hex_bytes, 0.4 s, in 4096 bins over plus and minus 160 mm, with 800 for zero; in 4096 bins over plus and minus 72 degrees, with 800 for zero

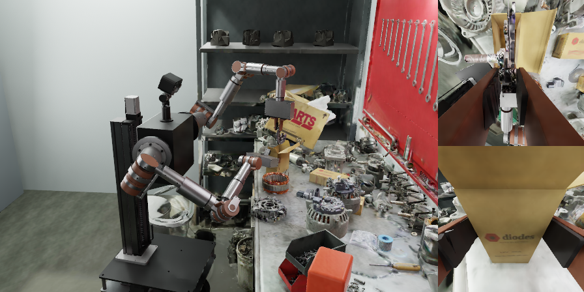R 278 758 1878, 59 26 76, 79 -1 -61, 72. L 307 593 1897, 0 100 0, 80 0 -60, 15. Base. Camera 848, 0 34 94, 100 0 0

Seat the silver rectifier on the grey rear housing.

8418286FB7F36AA80B0007F48016E98087F966EFFF800800800
